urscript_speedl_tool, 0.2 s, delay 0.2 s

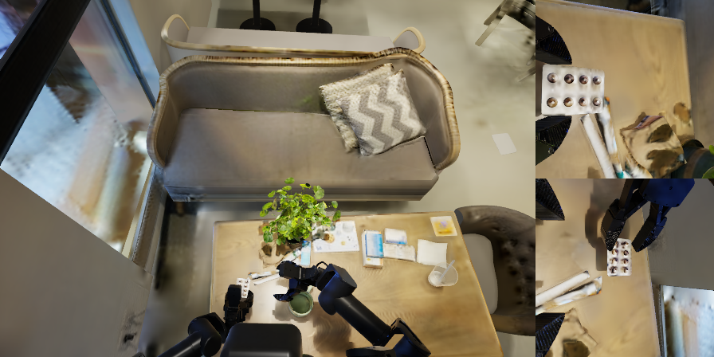R 13 1346 291, -64 77 8, 13 0 99, 97. L -133 1422 264, 6 77 64, 100 -1 -9, 58. Camera 1504, -1 87 50, 100 2 0

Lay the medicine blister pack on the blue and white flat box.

speedl(in_tool([0.000, 0.000, 0.000, 0.00, 0.00, 0.00]), a=5) # right
rq_move(19) # right
speedl(in_tool([0.073, 0.038, -0.002, -0.90, 0.01, 1.07]), a=5) # left
rq_move(140) # left
